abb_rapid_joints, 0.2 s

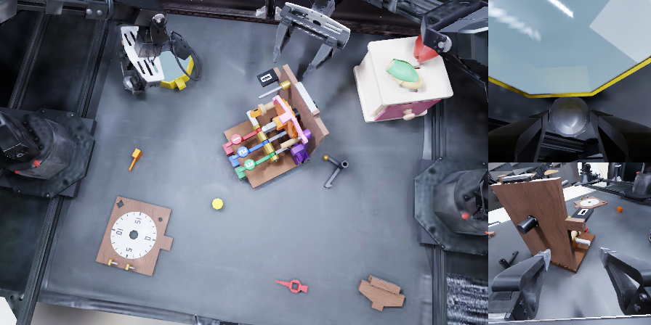R joints -54 49 -22 67 110 -116, 232 -62 123, -89 42 -17, 44 89 -13, 66. L joints 47 18 27 6 73 8, 197 311 24, -28 40 -87, -82 -57 0, 41. Camera -128 -18 718, 23 4 -97, 13 -99 -1
T_ROB_R: MoveAbsJ [-53.9,49.1,-22.0,67.4,109.8,-116.5], vmax, fine, tool0;
T_ROB_R: g_MoveTo 66.4;
T_ROB_L: MoveAbsJ [46.5,17.6,27.1,6.1,73.5,7.5], vmax, fine, tool0;
T_ROB_L: g_MoveTo 41.1;

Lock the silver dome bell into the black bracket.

T_ROB_R: g_MoveTo 67.1;
T_ROB_L: MoveAbsJ [46.4,17.4,26.9,6.0,73.8,7.5], vmax, fine, tool0;
T_ROB_L: g_MoveTo 28.9;
